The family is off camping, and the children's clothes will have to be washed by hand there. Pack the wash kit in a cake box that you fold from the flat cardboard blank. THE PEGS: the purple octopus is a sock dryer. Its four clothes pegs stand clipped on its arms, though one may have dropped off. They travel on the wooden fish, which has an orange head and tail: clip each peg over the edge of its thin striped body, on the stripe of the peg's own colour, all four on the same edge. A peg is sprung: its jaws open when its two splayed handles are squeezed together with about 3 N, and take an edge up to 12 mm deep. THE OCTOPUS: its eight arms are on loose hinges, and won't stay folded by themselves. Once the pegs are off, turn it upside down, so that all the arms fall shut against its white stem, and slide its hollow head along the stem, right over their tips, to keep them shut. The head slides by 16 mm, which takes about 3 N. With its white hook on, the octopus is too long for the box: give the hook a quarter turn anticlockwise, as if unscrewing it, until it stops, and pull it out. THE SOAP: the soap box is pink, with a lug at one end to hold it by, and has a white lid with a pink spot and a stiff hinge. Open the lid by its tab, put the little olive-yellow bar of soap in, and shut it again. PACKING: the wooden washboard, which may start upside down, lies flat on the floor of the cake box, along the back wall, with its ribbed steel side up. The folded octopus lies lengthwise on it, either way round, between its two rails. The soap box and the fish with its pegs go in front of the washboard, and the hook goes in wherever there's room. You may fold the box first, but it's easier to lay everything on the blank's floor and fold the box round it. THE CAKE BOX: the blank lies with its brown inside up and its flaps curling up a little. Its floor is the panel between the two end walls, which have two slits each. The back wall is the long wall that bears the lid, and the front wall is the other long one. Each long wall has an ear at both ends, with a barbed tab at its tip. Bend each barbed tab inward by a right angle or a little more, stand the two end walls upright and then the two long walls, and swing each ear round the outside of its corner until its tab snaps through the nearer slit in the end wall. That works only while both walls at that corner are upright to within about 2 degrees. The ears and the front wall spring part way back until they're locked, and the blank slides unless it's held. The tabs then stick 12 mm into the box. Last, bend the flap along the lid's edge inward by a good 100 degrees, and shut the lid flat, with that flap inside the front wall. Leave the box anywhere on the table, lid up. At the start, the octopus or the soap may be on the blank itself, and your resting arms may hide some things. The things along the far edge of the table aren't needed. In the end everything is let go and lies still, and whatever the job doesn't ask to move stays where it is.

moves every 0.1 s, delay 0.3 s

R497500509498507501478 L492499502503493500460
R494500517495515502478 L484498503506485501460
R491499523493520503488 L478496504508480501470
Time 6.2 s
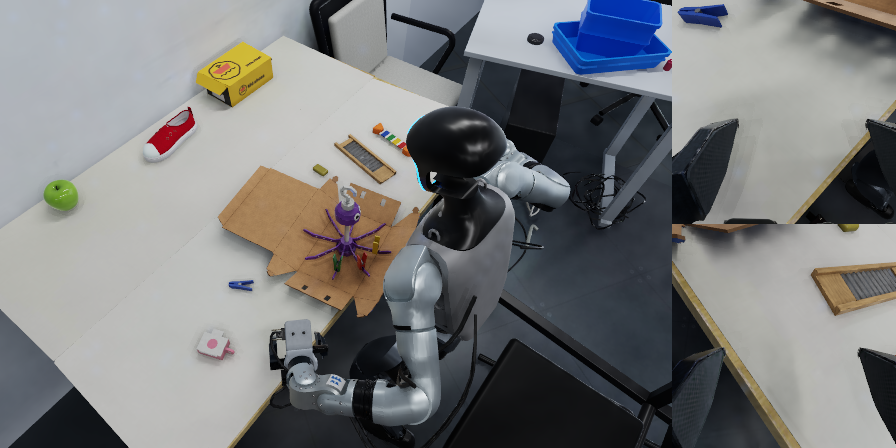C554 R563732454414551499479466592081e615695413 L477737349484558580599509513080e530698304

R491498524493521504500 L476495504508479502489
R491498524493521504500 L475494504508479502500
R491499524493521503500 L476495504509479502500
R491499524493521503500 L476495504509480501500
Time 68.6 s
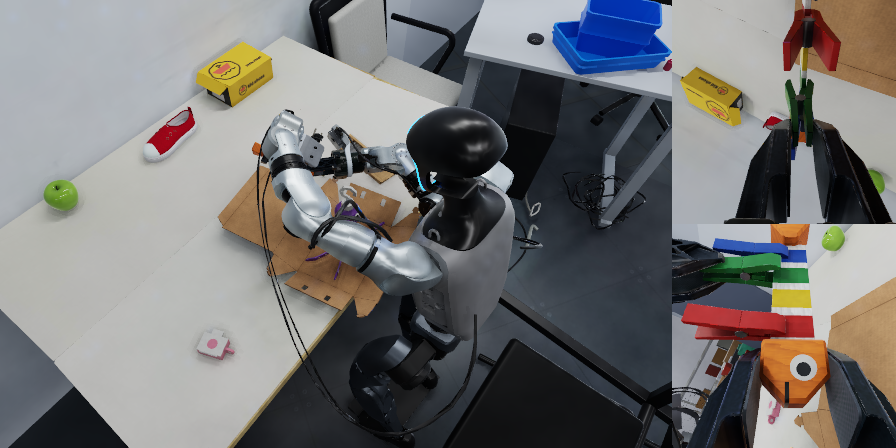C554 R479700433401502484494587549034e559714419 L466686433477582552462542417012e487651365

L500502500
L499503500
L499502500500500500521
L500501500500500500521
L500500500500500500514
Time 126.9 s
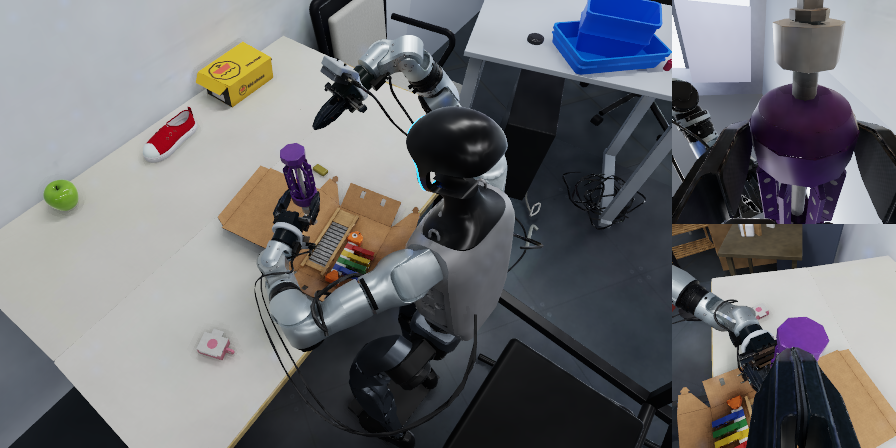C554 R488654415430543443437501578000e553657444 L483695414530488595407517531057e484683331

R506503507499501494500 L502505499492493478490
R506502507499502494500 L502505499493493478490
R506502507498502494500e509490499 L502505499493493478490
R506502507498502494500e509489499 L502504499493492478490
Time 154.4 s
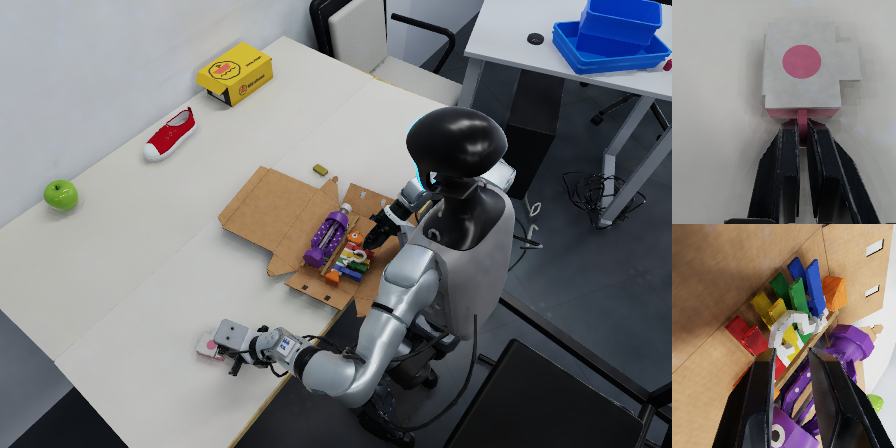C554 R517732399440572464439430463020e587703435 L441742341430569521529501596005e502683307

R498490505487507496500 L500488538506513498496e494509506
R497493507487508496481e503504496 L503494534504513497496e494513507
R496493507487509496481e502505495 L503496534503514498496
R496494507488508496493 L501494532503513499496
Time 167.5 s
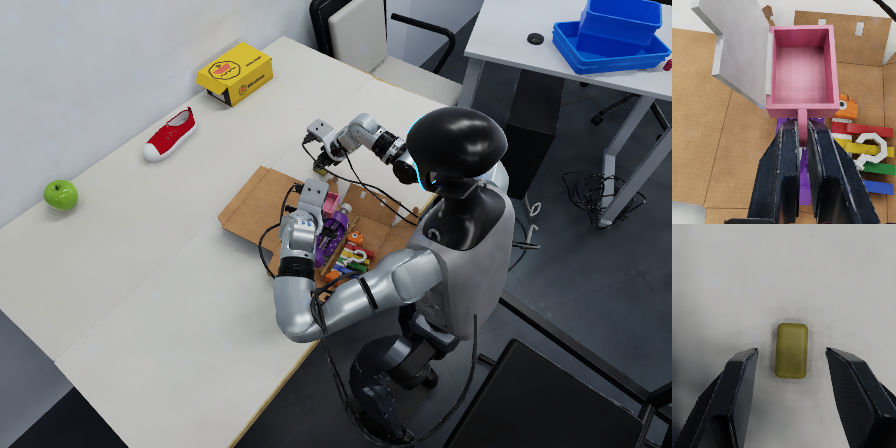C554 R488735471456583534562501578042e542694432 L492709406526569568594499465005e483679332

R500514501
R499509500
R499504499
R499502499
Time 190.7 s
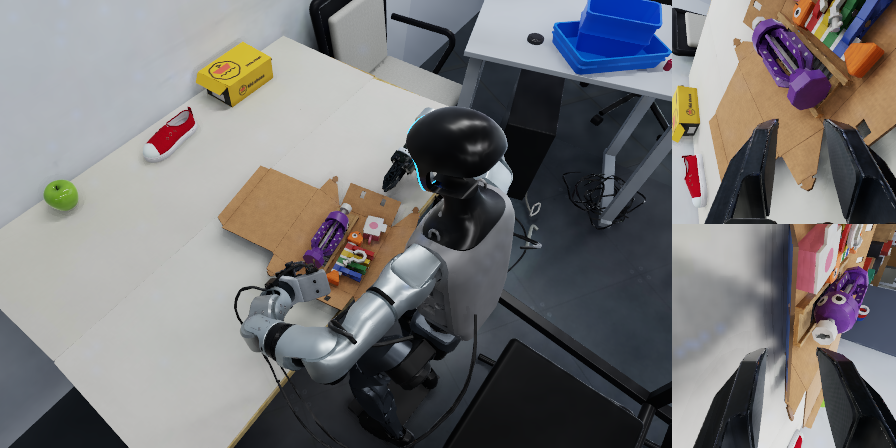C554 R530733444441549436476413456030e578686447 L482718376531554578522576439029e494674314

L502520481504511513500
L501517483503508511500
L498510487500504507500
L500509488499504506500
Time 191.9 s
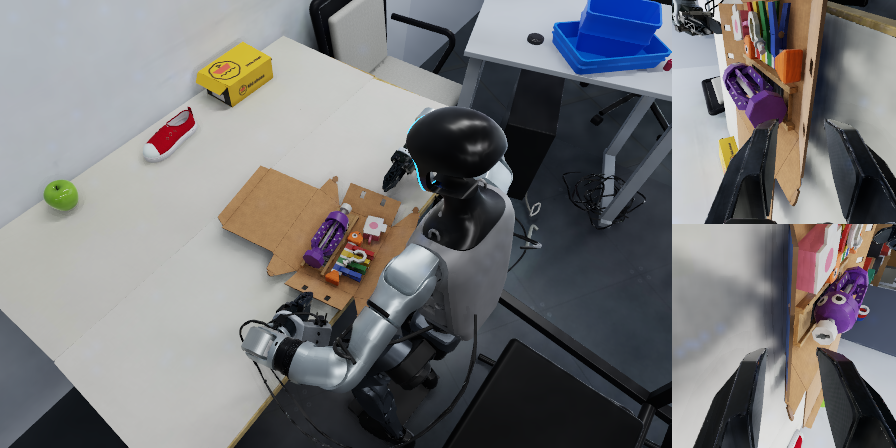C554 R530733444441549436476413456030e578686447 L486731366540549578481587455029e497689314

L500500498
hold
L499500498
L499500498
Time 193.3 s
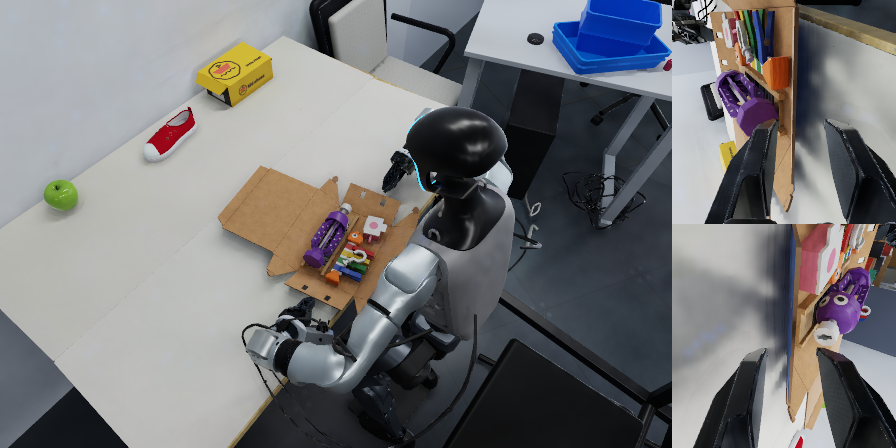C554 R529734444442550436475414456030e578686447 L487734365539551577478586454029e497688313

R493504492 L504502510
R497502495499501501470e499497501 L502500505500501500471
R498501496498500501470e499496501 L501499504501501500471
R500501498499500500485 L501499503501501500485
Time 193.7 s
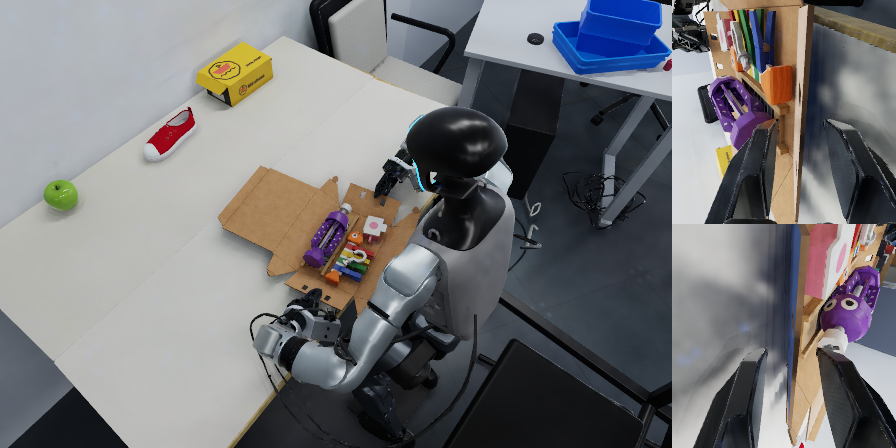C554 R525737440441550437475414456030e576689446 L490737371540551576478586454029e498692314

R500502498 L502500502
R500502497 L502500502
R500501497 L502500502
R500498495505501497498 L501497504495501503498
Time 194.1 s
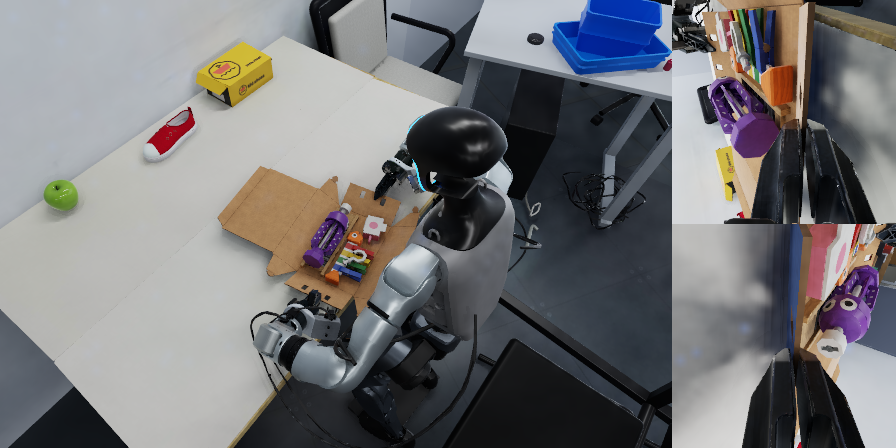C554 R524737440441549436476414456003e576688446 L490737372540551576478586454003e498692315

R501496493511502493498 L501494505489502506498
R501492490514502491498 L501491507485503508498
R501492489515502490498 L502491507484503508498
R501492488515502490498 L503491506484503508498
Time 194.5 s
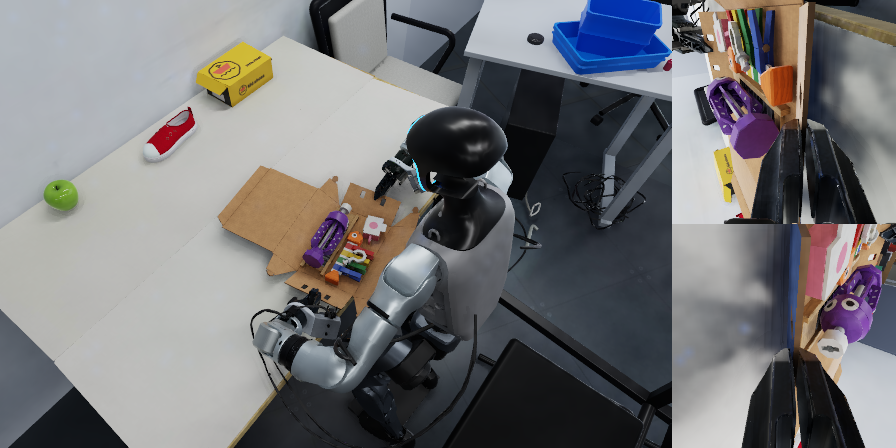C554 R524737440440551438474415455003e577687446 L490737372539553575477585453003e498692314

R501492488515502490498 L503492506484503507498
R501492489515503490498 L503493507485503508498
R501493489515503490498 L504494507485503508498
R501494490515503490498 L504494507485502508498
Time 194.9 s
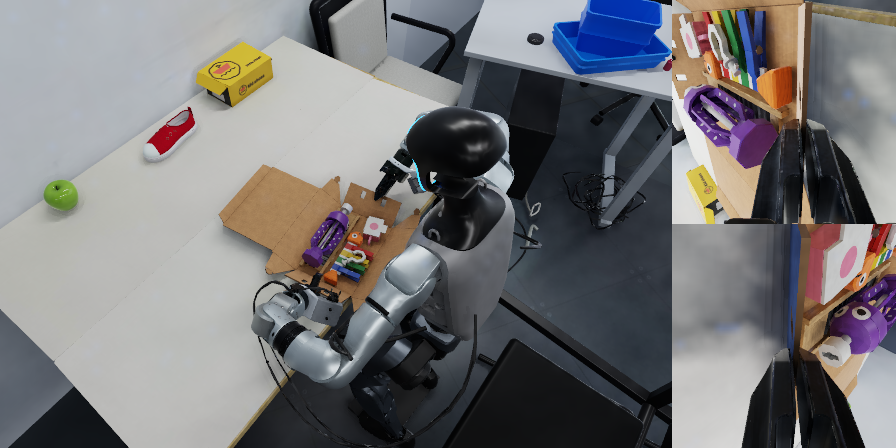C554 R524734437446570454462431439003e584682446 L490734374534573559464568436002e495687315

R500494490515503490498 L505495508485502508498
R500495490515503489498 L505495508485502508498
R500496490515503489498 L505496507485502508498
R499497490515504489498 L504496507485502509498
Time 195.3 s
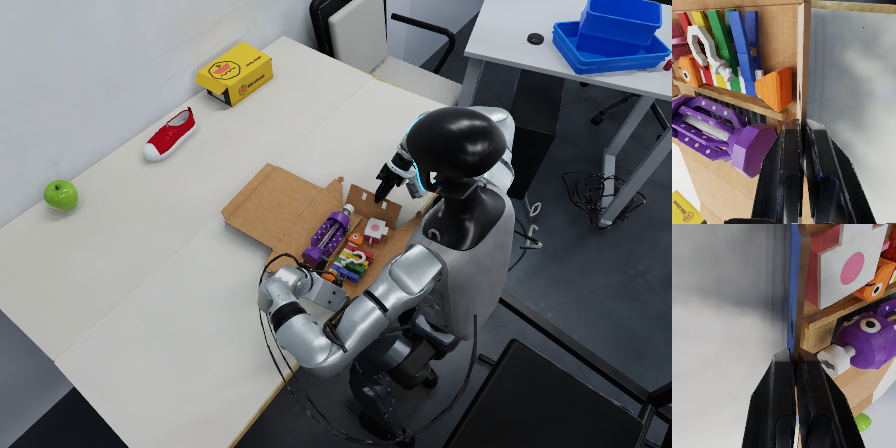C554 R524732434455584471452450428003e586678446 L490732376526587542454549426002e491682319

R499497490515504490498 L504497507485502509498
R499497491515504490499 L505497507485502509498
R499498492514504490499 L505498506486502508498
R498499494510503493499 L504498505490501506498
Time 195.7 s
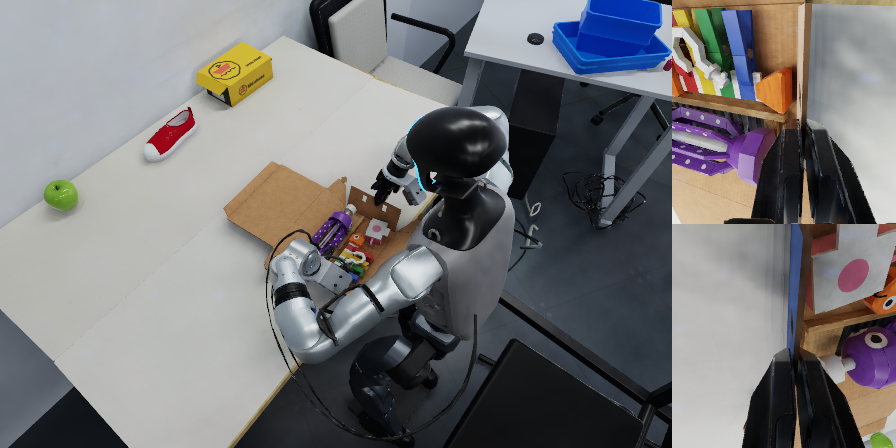C554 R524731430467594489445472421003e582679447 L491731379516596523446528421002e487682325

R498499495509503494499 L503499505491501505498
R498499495510503493499 L503499505490502506498e492493522
R498499495509503494499 L503499505491501506498e492490521
R499501498505503497499 L503502503495500503498
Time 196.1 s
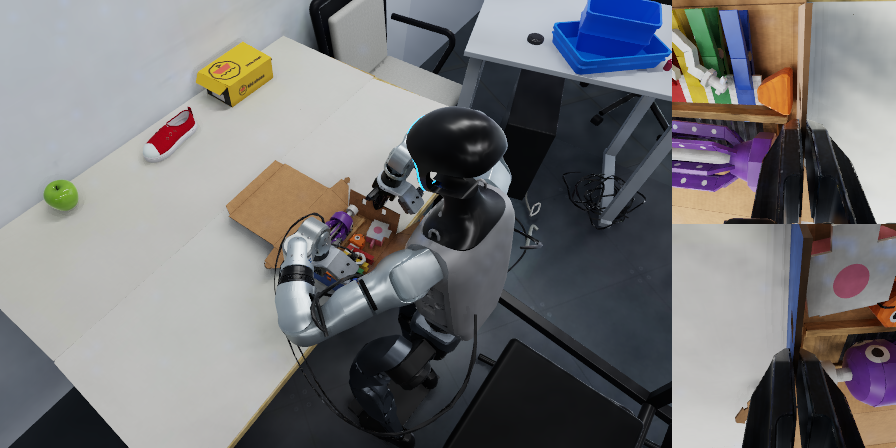C554 R524730428478597505441491420003e574682448 L492731381506600507442509419002e484684333

R498502500502502499499e493491501 L503504502
R497502501501502501521e496490502 L501502502500500500520
R499502501500502501521 L501502502500500500520e499495502
R499501499500501501513 L499500502501500501514e499494501
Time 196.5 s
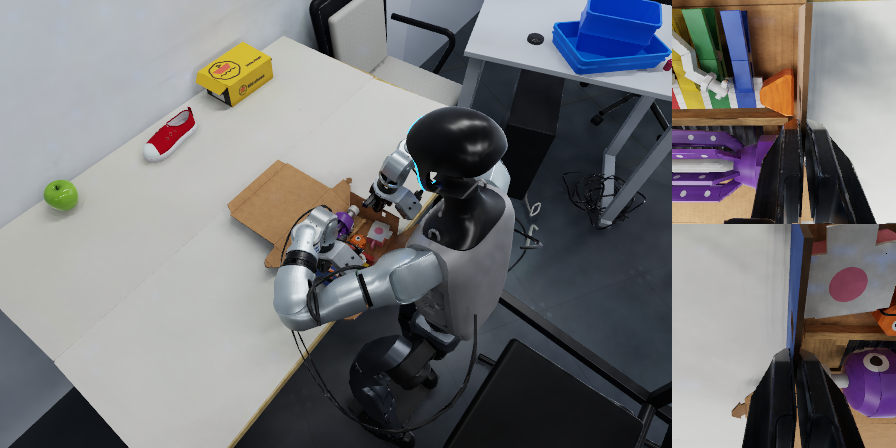C554 R524730426485598513440502420003e568684448 L492731382500600498440498420002e482682338

R497499500 L497499502
R497499500 L498499502
R497498500 L497498503
R497498500 L497498503
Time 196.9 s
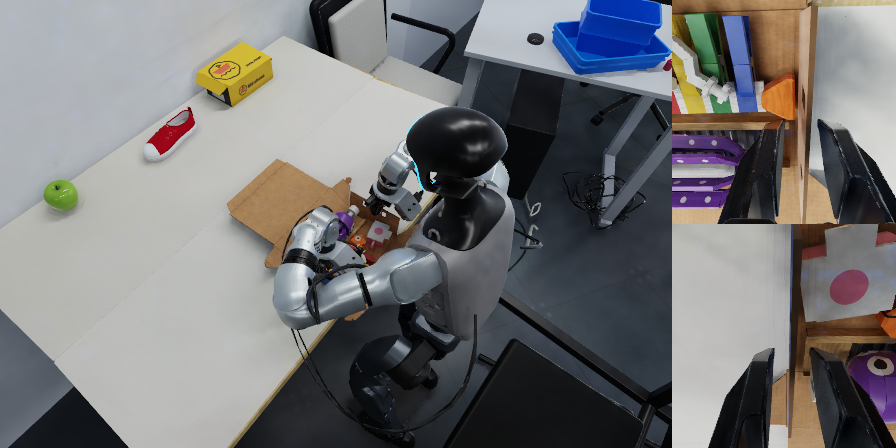C554 R524731426487598514438503422022e568681448 L493732382501600497440498420021e481681339

R498499500 L498498502
R498499500 L499499501
hold
hold
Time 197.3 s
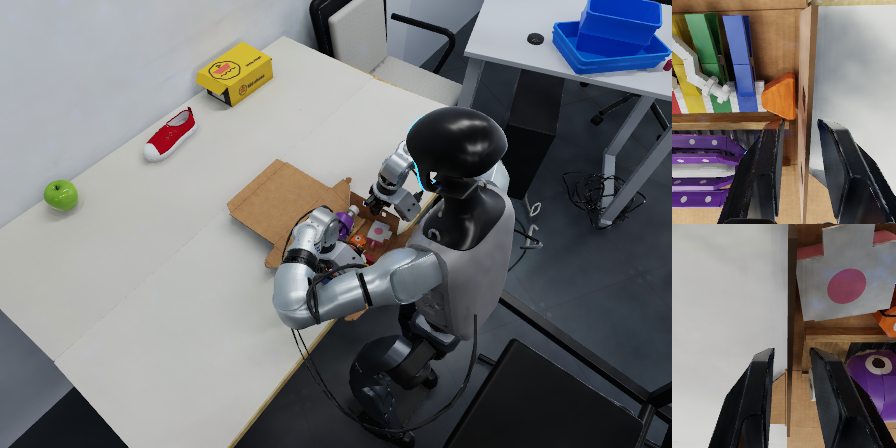C554 R524731426486598514438503422022e567681448 L493731382501600497440498420021e481681339

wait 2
R498478503498499501500 L494480503502500500500
R497456506497498502500 L489461505505499500500
R497453513493495503500 L481466508509499499500
R496463516489492504500 L476482511512499497500
R494473519488493504500e515476500 L473492512513499498500e501490493
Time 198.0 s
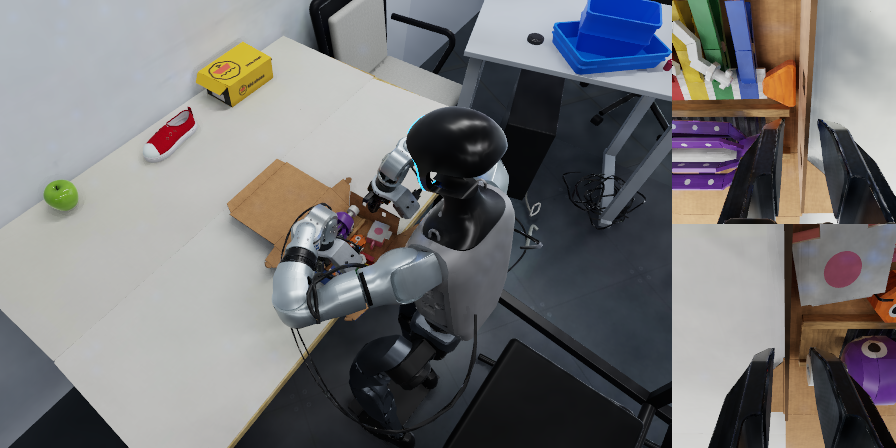C554 R522726427483597515438501421022e568679448 L491727383499600501441500420021e481679338

R491480521487491506500e509484499 L468494512514499499500e501492495
R492488524486491506500 L464496512515498499500
R495496521488492504500 L470499510512499499500
R493500525489493506500 L468499509513500500500
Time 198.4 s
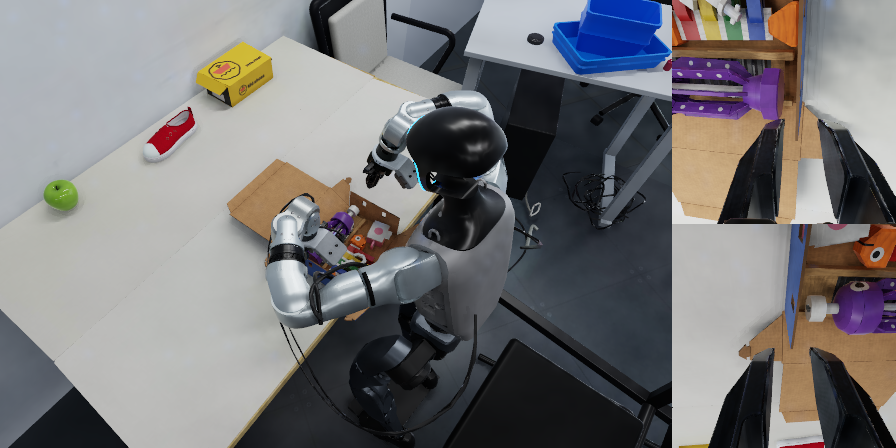C554 R520713434476597504446490417022e572670449 L482719387499599516442512420021e481674336

R491507526488491507500 L465500511515502500500
R494508525490493505500 L469500508512501500500
R496514526490494505500 L470501505511503501500
R495521527490493506500 L470503504512506501500
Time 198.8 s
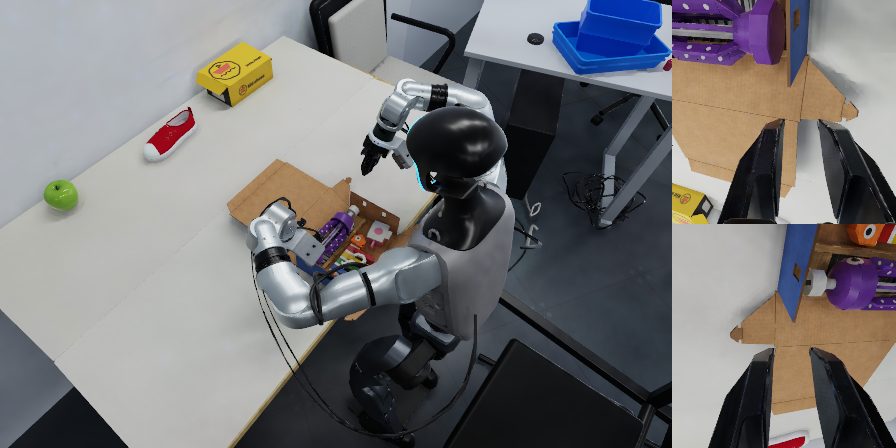C554 R516711441469594486456473414022e571670449 L471718392500595533442526423021e481674336

R498526529491495503500 L470505502510506501500
R500529533494496503500 L473508494507506500500
R497534532494494504500 L476509492506508500500
R500539530495492503500 L477511490506509501500
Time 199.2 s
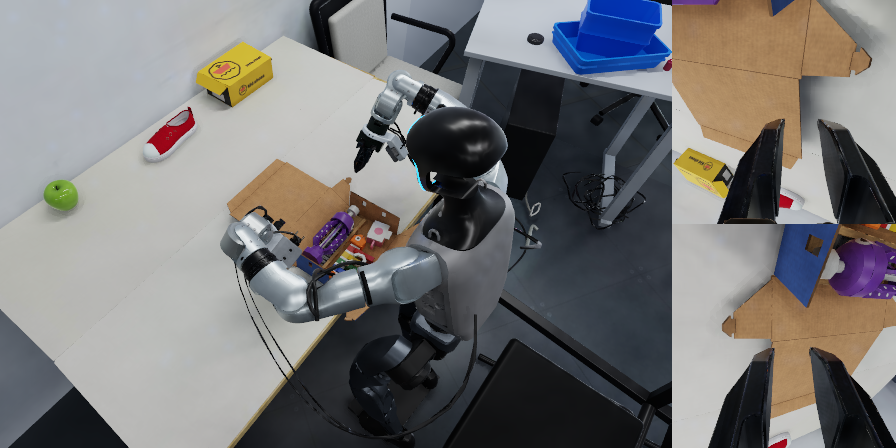C554 R512717447463588469468457416022e563675448 L460719396502588548438539432021e481676340

R505528523498496500500 L484510491502507501500
R509513519 L492516485499510498500
R508501513 L498519482499513495500
R503500505 L498519480497511496500
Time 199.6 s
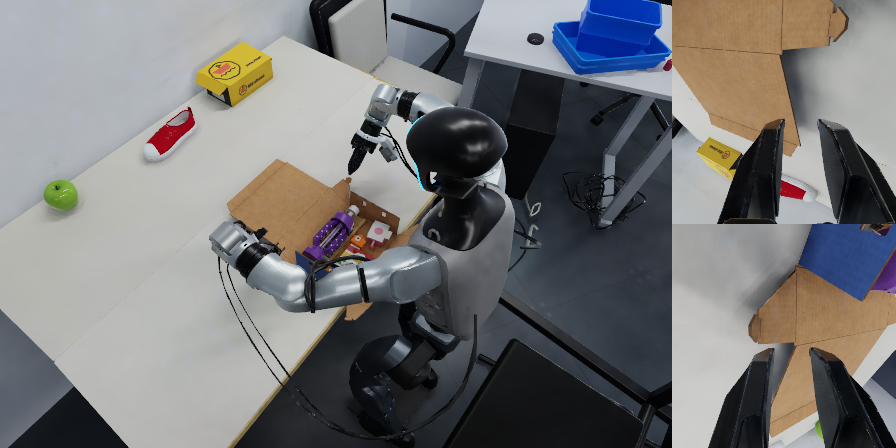C554 R509727453461581456478445419022e555674446 L453721395507582557433546442021e480675344

R503500505 L502516480495507497500
R502500504 L507513484494504497500
R502499503 L509510488495503496500
R501500502 L509510490496503496500
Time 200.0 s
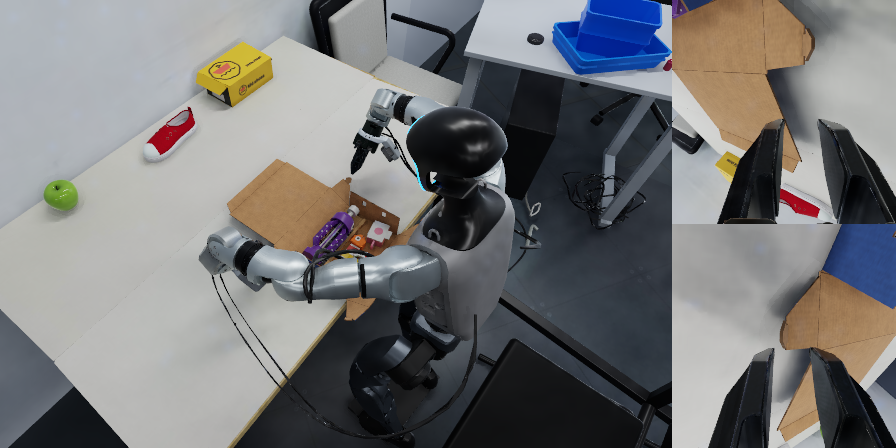C554 R510729456461581457477446419022e552675445 L452725391519580557428550453021e480674348

Re496494499 L507509490496502496500
Re496494498 L506509490496502497500
L505509490495502498500
R502502500 L506509491495502498500e500495502
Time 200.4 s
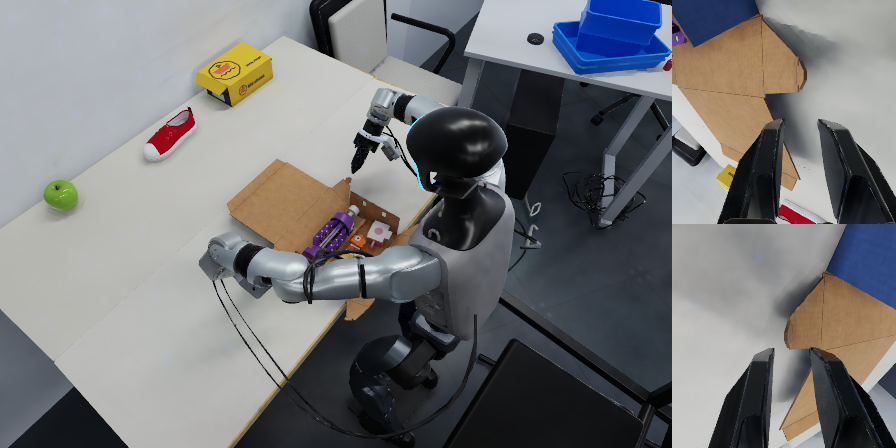C554 R511729457462582458477448418022e552675445 L455727389525581554428552454021e480674348

L504508491496501498500e500494503
L502505494
L500505494
R499499502 L498501497
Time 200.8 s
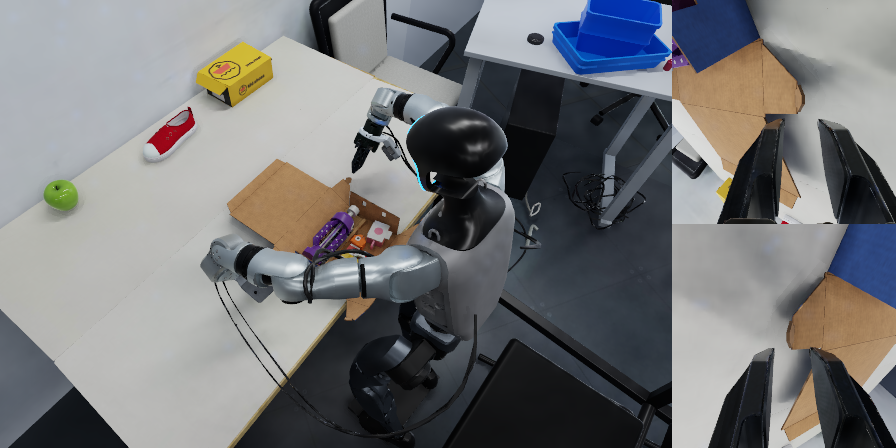C554 R511729457462582458477448418022e552674445 L458729387529582550428553455021e480674348

R499498502 L498500497
R499498501 L498500497
R499499499 L498500498
L498501498
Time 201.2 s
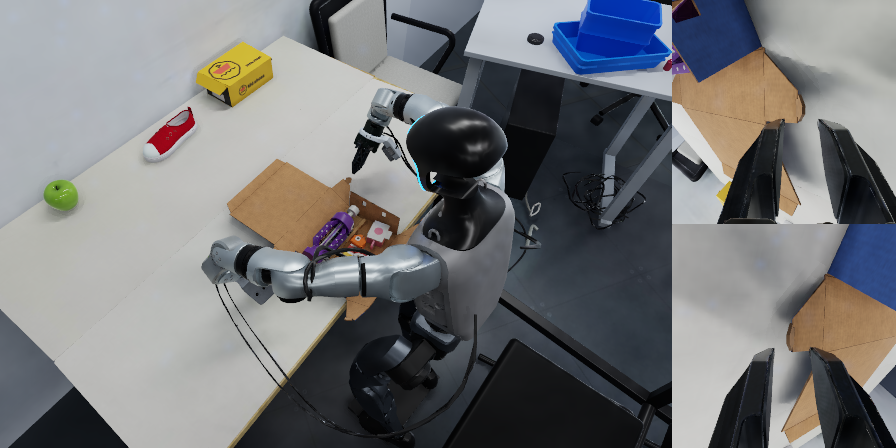C554 R511730457462582458476448418022e552674445 L458730386530582549429554455021e480673349

L498501498
hold
hold
hold
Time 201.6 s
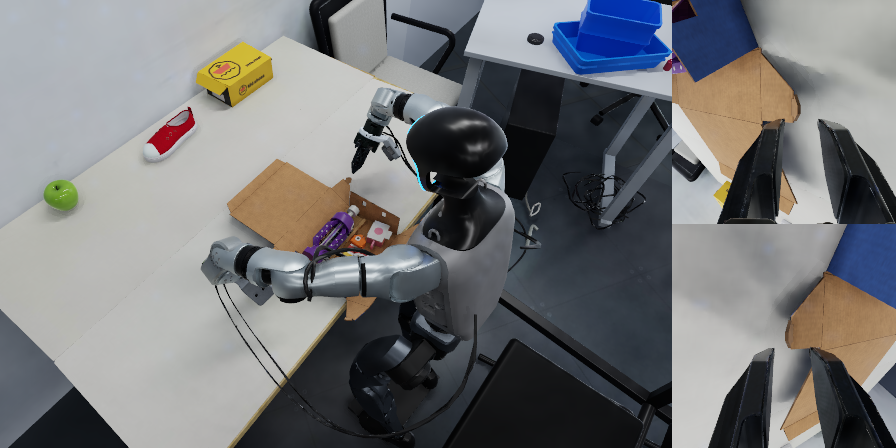C554 R511729457462582458477447418022e551674445 L458730385530582549429553454021e480673349

R495507497500501499500 L502506507499500500500
R490514494500502499500 L504512514498499500500
R490518493 L505515513
R493515494 L504515508
R496510496 L503511504
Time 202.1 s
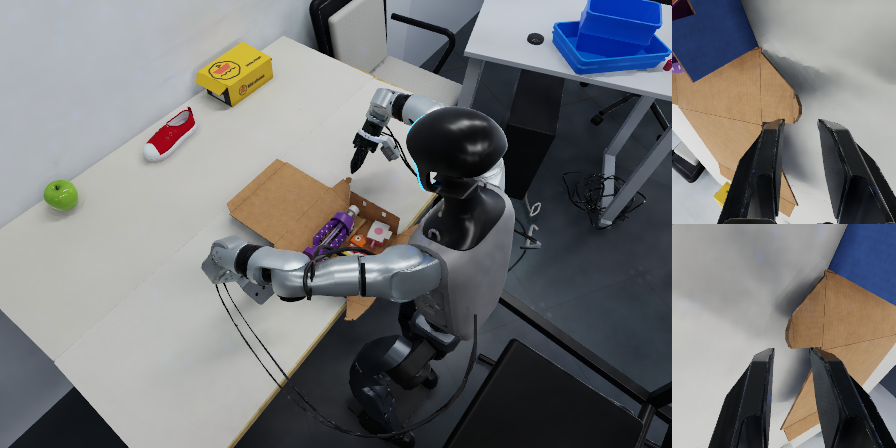C554 R510730457462582458477448418022e551674444 L458731386530582548429553454021e480674349

R498507497 L502507503
R499504497499500500479 L500503501500500500478
R499503497499500500479 L500502500500500499478
R500502498499500500492 L500502498499500499491
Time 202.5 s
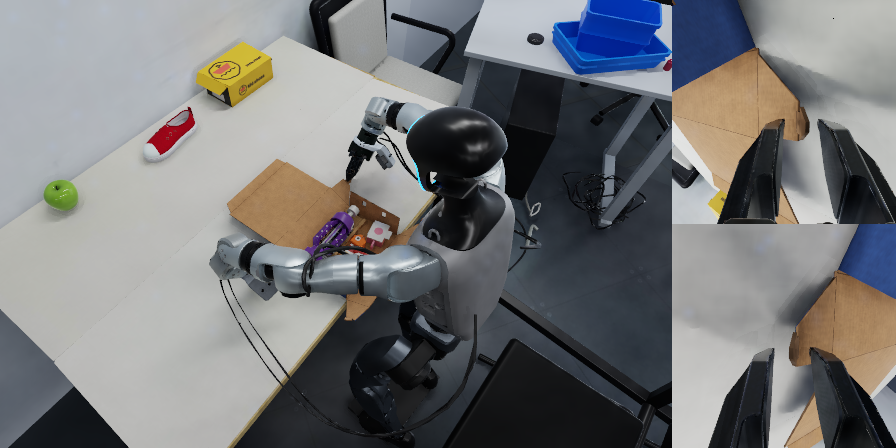C554 R507735455462583459475448418022e548678442 L460736390529583547429552453021e480677353

R501502499 L500502497
R501502498 L500502497
R501502498 L500502497
R502500497501500502499e514491509 L501500497501500503498
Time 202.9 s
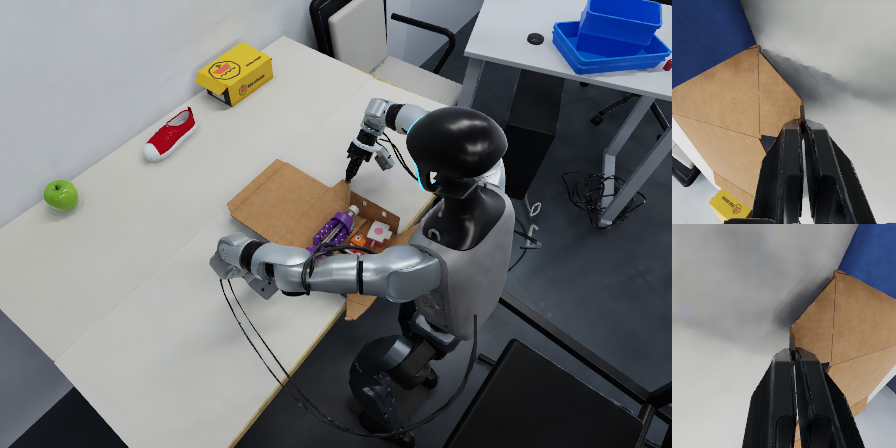C554 R507735455461583459475448418003e548678442 L460736391530582548429553453002e480677353

R503499496503500505499e527487515 L503499497504500506498
R503498495505500507499 L504498498506500508498
R502497495506500508499 L505497501506500509498e501489472
R501497495507500508499 L505496502506500509498e502490476
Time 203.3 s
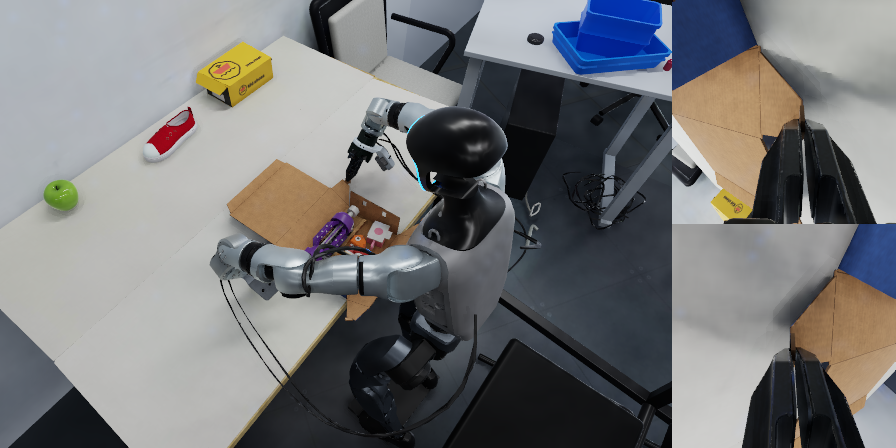C554 R507735454459582460476448418003e550677444 L460735390529582549428553454002e480676351

R501497495507500508499 L505497501506500509498
R502496495507500510499 L505496501508500510498
R503496494508500511499 L506496500509500511498
R504495493510500514499 L507496500511500514498
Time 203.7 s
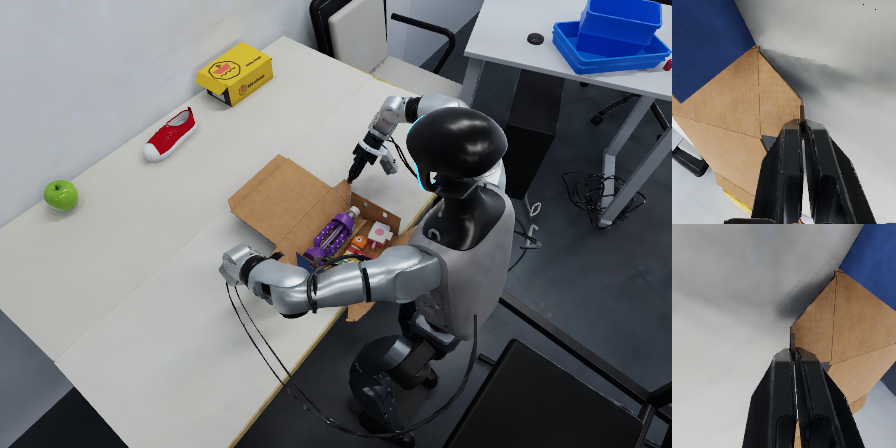C554 R508734453452581465481451415002e560673448 L461734390521581554424548457002e480673342

R504495493512500515499 L508495499512500515498
R504495492512499516499 L509495499512501516498
R504496492512499515499 L509496499512501516498
R503497494508499511499 L506498500508501511498
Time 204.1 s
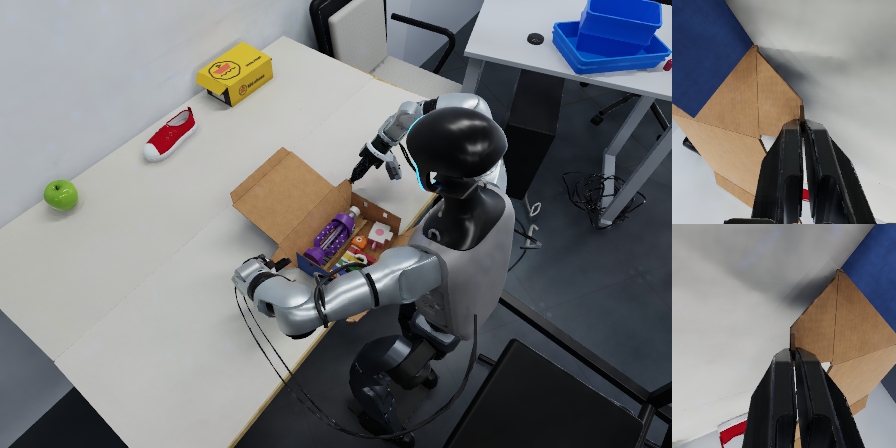C554 R509732452440576475487460409002e572672449 L463733388508577564417540462002e483671331

R503497495508499510499 L506498500508501511498
R505497494509499511499 L506498498508500512498
R505498494508499510499 L507498498508501510498
R503498496505499505499 L505499499504501505498
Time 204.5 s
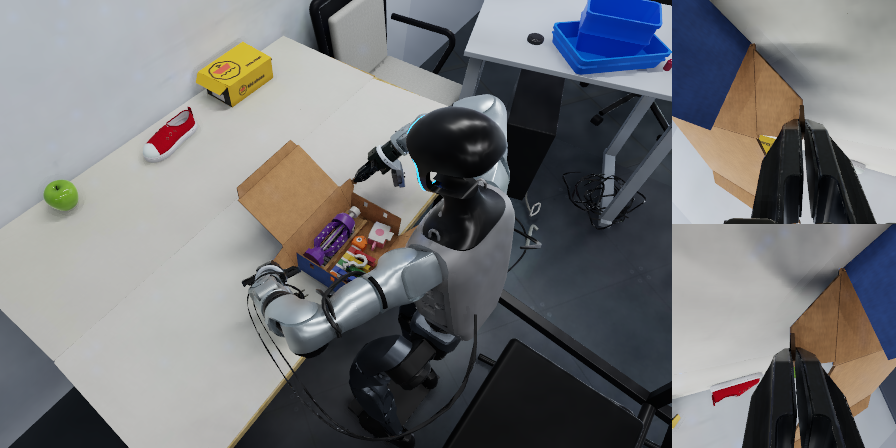C554 R511731451428567484492470405002e581672448 L464732387495568573411530466002e486671324

R501500497 L503500500
R501500498501500500523 L502501500500500501522
R501500498501500500523 L502501500500500500522
R500499498500500500515 L502500500500500500515
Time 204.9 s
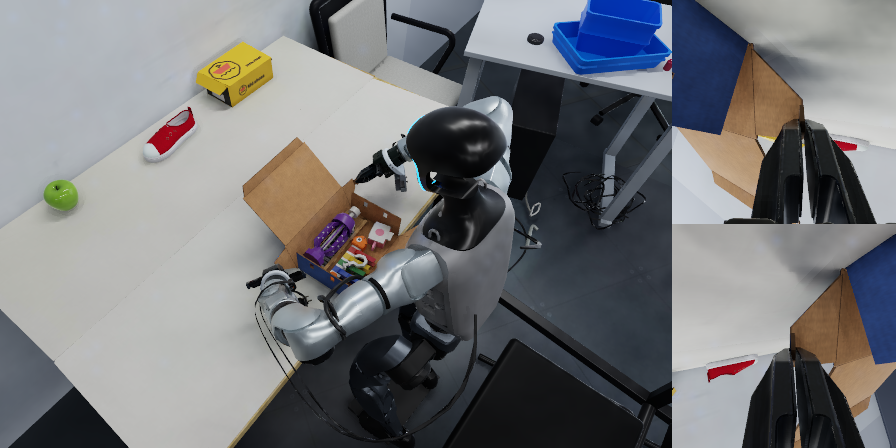C554 R512731450422561489495477403003e584673447 L465731387489562578408523468002e488671321

R499498500 L501499501
R499498500
hold
hold
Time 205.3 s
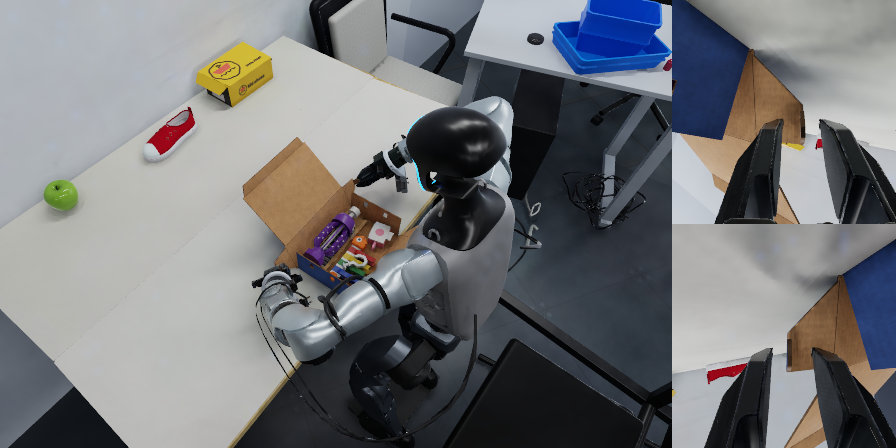C554 R513731450422562489495477403024e584673447 L466732386489563577408523468023e488671321

R500500501500498494500 L500500500494502498500
R501500501500497487500 L500500500488503496500
R501501500499496482500 L500501498483504493500
R502503498497496481500 L502503497482503492500
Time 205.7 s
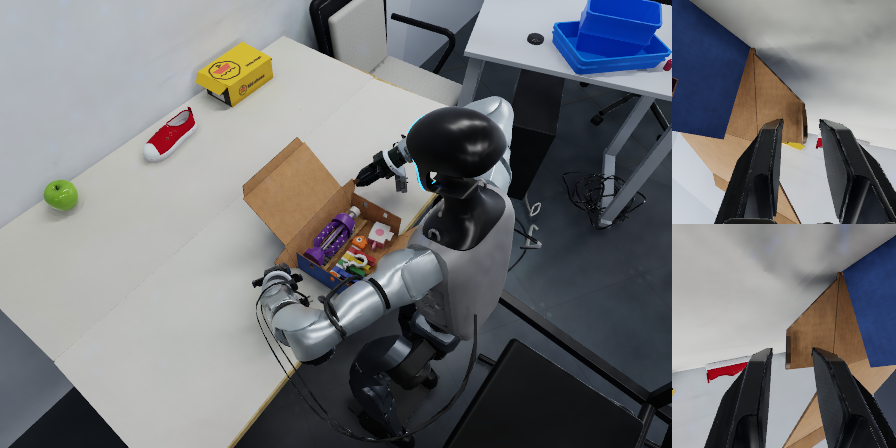C554 R512731450423562489495477403024e584672447 L466732387489563577408522468023e488671321

R503504498497496480500 L502504496481503492500
R503503499497496480500 L502503497481503492500
R504503499498497479500 L501502496481503491500
R505504499498497479500 L501502496481503491500
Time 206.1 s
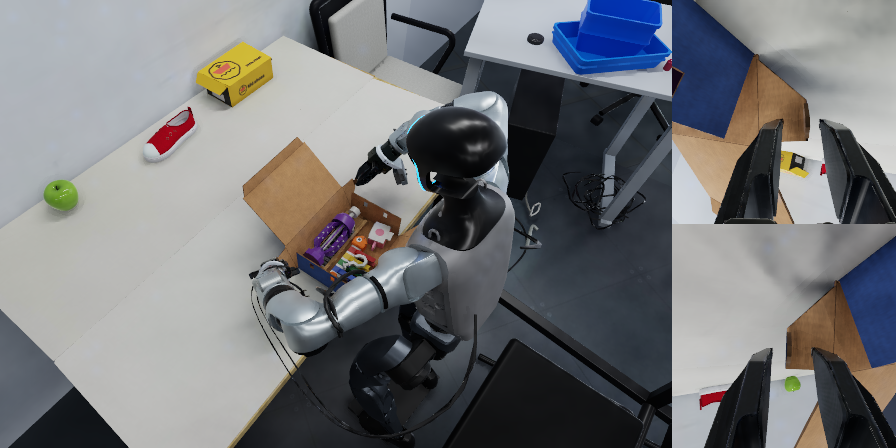C554 R512731450436576485497478402024e579670448 L466731387496576565407522469023e486669325

R506503500498497479500 L500501495481503492500
R505502501498497479500 L500502494480503493500
R505501503499497479500 L499502493479503493500
R505501504499497479500 L498501493479503493500
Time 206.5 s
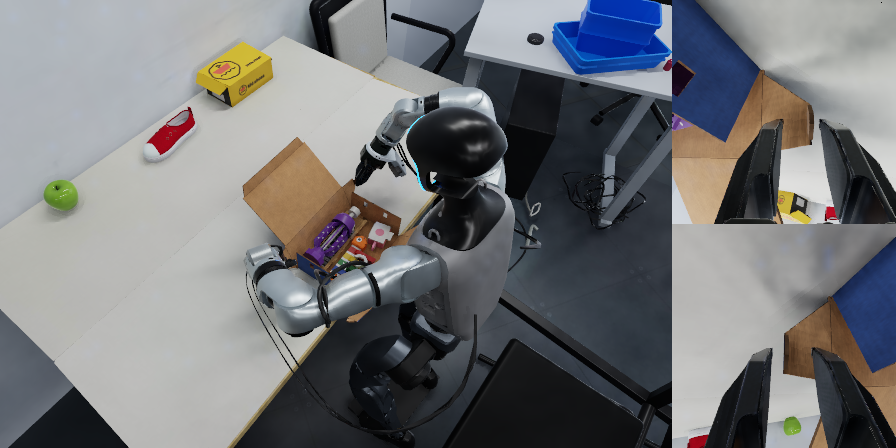C554 R512731449457588481497477403024e570668449 L467731387507588547408523470023e482668333

R505500505500497479500 L496500493480503494500
R505500506501497479500 L495500492480502495500
R505499508502499486500 L495499493486500497500
R505498509502501493500 L494498493493499500500
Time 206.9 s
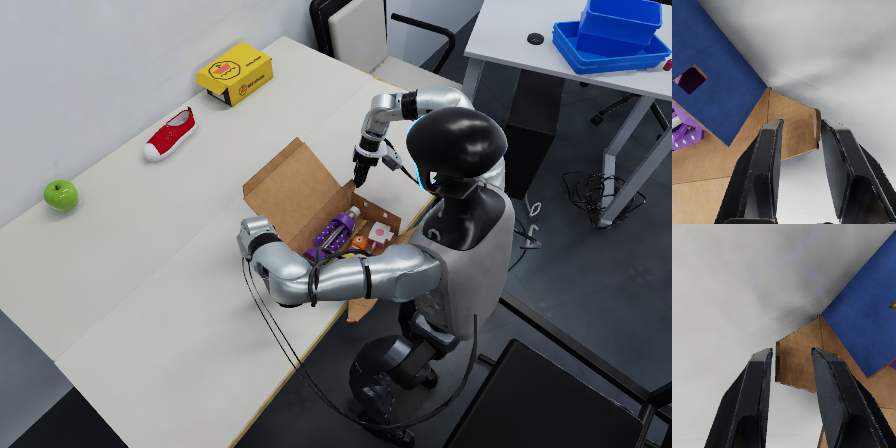C554 R513731448480595475497474403024e557667447 L468732387518595525408525471023e480668344

R503498507 L495498495
R500498503 L498497500
R499498503 L498498500
R499498502 L498498501
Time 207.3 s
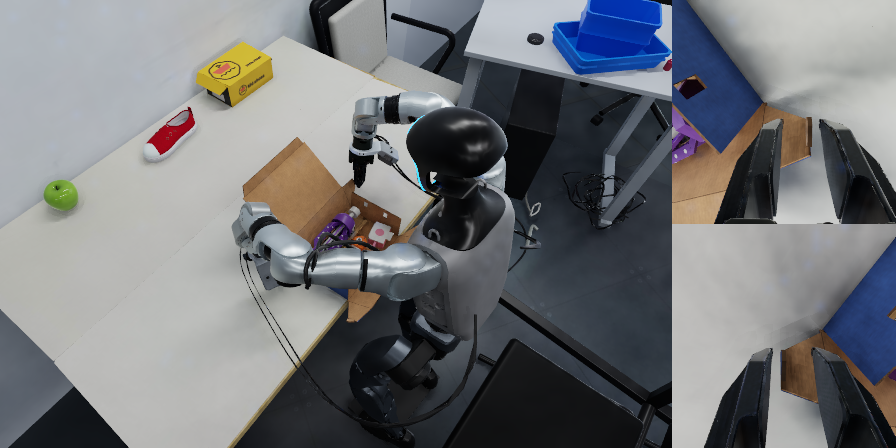C554 R514732449495597474495474404024e549667443 L467732385522597511408525468023e480667353

R499498502 L498498500
L499498500
hold
hold
